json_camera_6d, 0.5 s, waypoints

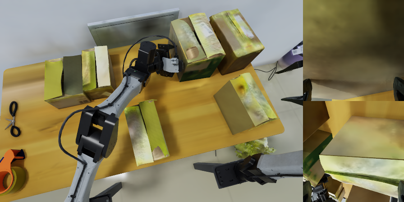R 444 -53 553, -46 7 89, 24 97 4, 90. L 103 -193 727, 76 -39 51, 14 88 45, 90. Camera 709, 0 -34 -94
{"right": {"position": [0.444, -0.053, 0.553], "rotation": [0.856, -0.232, 0.462, 0.240, 0.970, 0.043], "gripper": 0.090}, "left": {"position": [0.103, -0.193, 0.727], "rotation": [0.629, 0.273, -0.728, 0.144, 0.879, 0.454], "gripper": 0.090}}

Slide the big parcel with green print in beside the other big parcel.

{"right": {"position": [0.444, -0.053, 0.553], "rotation": [0.856, -0.231, 0.462, 0.240, 0.970, 0.042], "gripper": 0.090}, "left": {"position": [0.138, -0.199, 0.722], "rotation": [0.700, 0.263, -0.664, 0.143, 0.859, 0.491], "gripper": 0.090}}
